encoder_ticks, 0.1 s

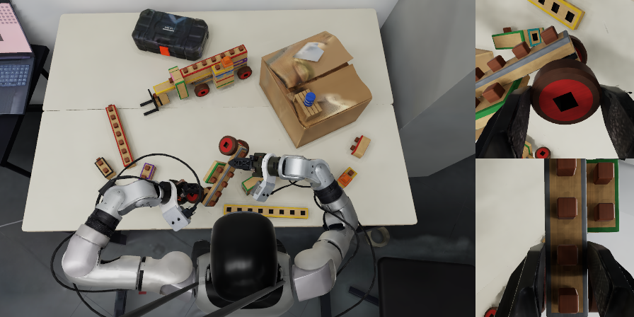R joints -51 -40 19 -7 -28 -46 54, 287 12 181, 23 84 -50, -12 53 84, 31. L joints -79 104 -71 -22 -6 -43 -45, 212 127 157, 13 -53 -83, -32 77 -55, 51. Camera 14 3 1034, 32 0 -95, -2 -100 -1
1468,1590,2268,1969,1732,1523,2663,31,1152,3232,1246,1797,1979,1556,1535,51

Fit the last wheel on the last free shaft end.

1468,1590,2268,1969,1732,1523,2663,0,1155,3231,1243,1796,1983,1557,1534,11
